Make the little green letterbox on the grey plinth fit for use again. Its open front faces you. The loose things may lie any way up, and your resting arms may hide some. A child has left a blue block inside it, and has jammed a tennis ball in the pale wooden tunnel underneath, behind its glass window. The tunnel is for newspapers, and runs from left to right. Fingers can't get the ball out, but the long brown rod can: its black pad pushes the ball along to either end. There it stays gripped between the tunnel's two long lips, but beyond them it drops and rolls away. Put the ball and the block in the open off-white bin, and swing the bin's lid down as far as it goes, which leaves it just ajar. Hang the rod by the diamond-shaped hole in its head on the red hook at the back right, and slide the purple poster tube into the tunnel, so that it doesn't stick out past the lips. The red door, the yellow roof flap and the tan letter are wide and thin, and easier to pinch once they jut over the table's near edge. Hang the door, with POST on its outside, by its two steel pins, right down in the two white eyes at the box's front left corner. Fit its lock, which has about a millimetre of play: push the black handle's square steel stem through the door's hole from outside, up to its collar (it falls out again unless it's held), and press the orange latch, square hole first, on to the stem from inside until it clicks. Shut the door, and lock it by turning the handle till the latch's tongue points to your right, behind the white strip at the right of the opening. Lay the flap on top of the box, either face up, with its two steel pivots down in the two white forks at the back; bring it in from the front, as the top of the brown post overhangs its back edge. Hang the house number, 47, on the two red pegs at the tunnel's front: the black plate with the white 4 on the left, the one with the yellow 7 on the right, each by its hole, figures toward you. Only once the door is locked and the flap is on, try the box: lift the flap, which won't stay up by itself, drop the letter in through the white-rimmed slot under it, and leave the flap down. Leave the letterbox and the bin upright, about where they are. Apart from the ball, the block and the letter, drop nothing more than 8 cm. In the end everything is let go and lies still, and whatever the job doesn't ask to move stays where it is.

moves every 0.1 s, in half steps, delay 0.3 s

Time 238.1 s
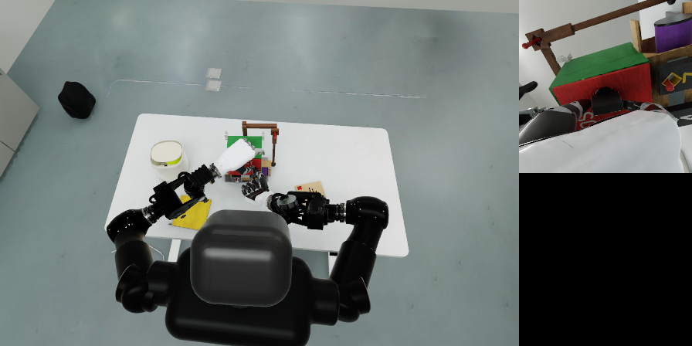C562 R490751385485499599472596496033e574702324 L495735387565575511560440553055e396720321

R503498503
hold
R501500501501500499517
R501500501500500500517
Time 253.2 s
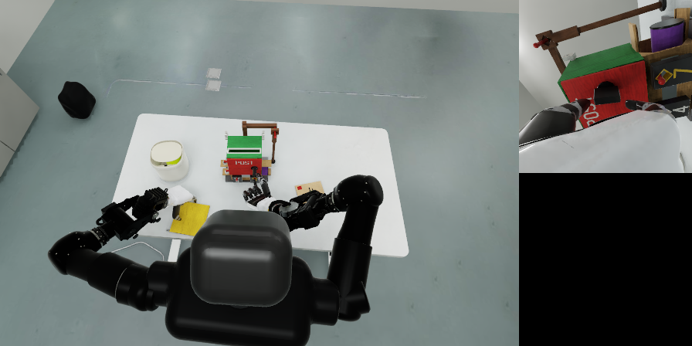C562 R492751379485499599472596497041e561675329 L423783357515592465551524583085e369703299

L498500490
L500500492
L500500492
L500500492
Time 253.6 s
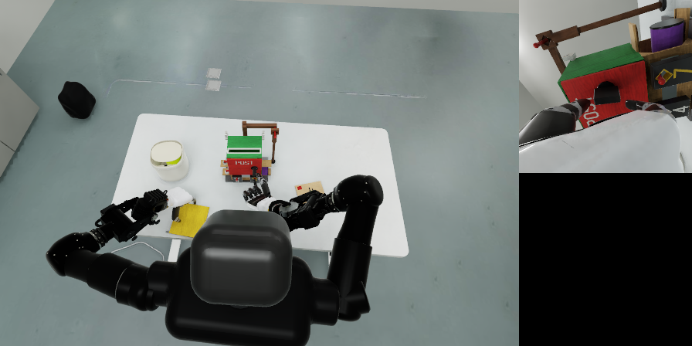C562 R492751379485499599472596497041e561675329 L423783355515592465551524583085e369703298

L498500490
L498500490
L500500492
L500500492
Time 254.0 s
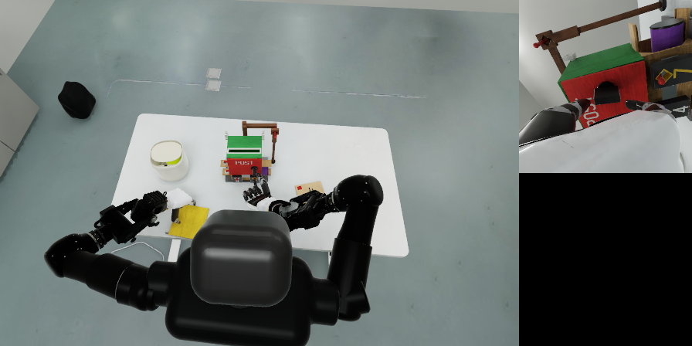C562 R492751379485499599472596497041e561675329 L422783354515592465551524583085e368702297

L500500492
L498500490
L498500490
L498500493
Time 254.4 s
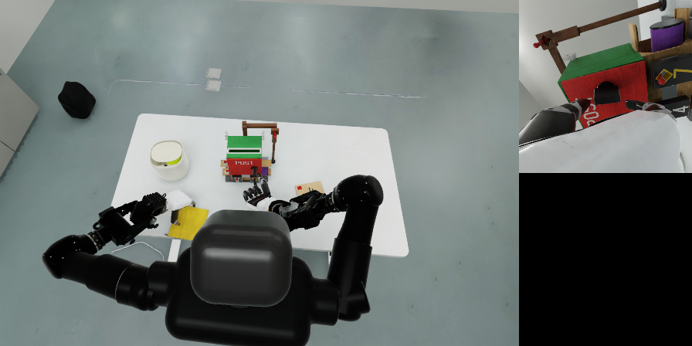C562 R492751379485499599472596497041e561675329 L422783352515592465551524583085e368701296

L500500492
L498500490
L498500490
L498500490
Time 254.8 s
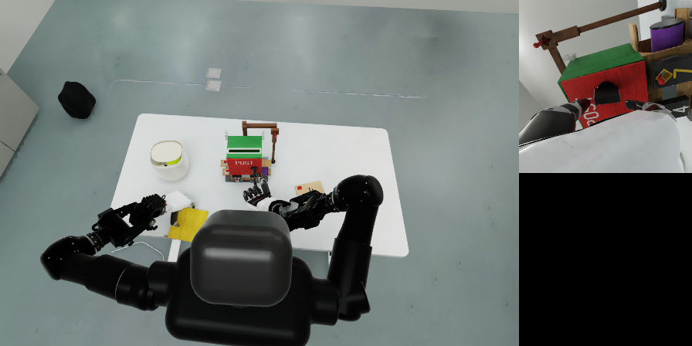C562 R492751379485499599472596497041e561675329 L422783351515592465551524583085e367701295

L500498492
L500498492
L500500492
L498500493
